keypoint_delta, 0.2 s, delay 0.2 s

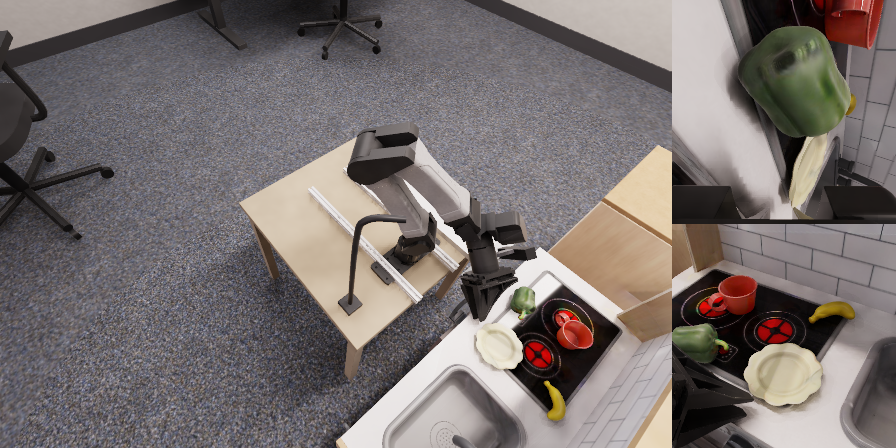R 315 728 251, 23 55 -81, 20 -84 -51, 19. Camera 743, 0 83 56, 100 0 0

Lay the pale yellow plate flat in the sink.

R506504484501507506503500500
